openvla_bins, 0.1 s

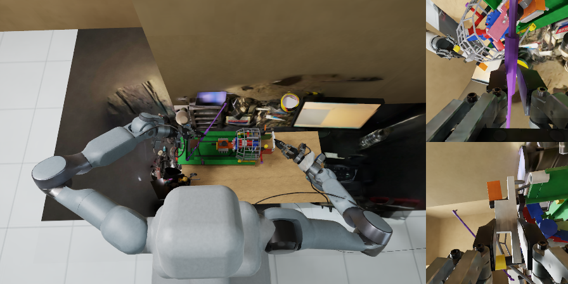R 320 -4 1170, -75 -61 26, 1 39 92, 22. L -47 -36 1117, 83 9 56, -43 -53 73, 11. Camera 1460, -1 -29 -96

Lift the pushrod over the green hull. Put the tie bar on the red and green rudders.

128 128 128 128 128 128 19 128 128 128 128 128 128 0
